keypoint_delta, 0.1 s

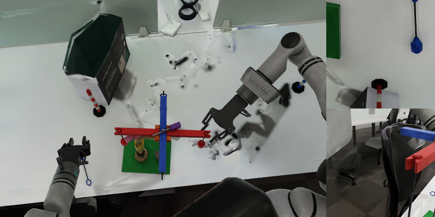R 130 818 239, -66 45 -60, -69 -5 72, 34. L -253 868 226, -8 68 73, -99 2 -13, 34. Camera 1017, 0 93 36, 100 0 0

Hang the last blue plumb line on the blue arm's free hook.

R500500500503500497497500503 L499532498483503489490503500
